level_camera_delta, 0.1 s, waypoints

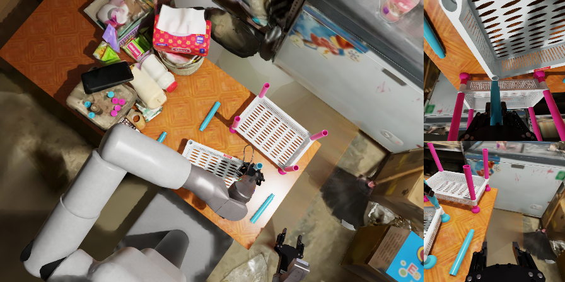R 266 1020 -179, 35 50 79, 91 0 -41, 47. L 148 1015 47, 32 87 38, -77 0 64, 19. Camera 1150, 0 99 14, 100 0 0

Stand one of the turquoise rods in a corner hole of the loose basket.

R500500500500500500501 L499506500499500499493
